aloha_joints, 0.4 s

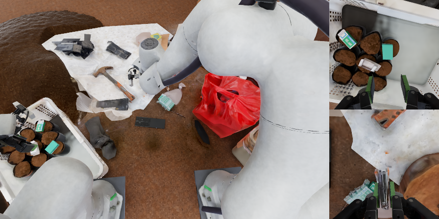R joints 9 48 15 -112 -28 157 -51, 527 17 87, 0 1 -100, 99 11 0, 20. L joints 61 -6 -12 -166 -2 161 86, 224 500 243, 0 0 -100, -57 -82 0, 52. Camera 69 15 883, 38 -7 -92, -8 -100 5
[1.058, -0.104, -0.213, -2.906, -0.032, 2.801, 1.497, 0.59, 0.157, 0.831, 0.253, -1.957, -0.487, 2.734, -0.882, 0.23]

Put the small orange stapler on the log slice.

[1.058, -0.104, -0.213, -2.906, -0.032, 2.801, 1.497, 0.59, 0.237, 0.783, 0.150, -1.904, -0.426, 2.770, -0.589, 0.00]
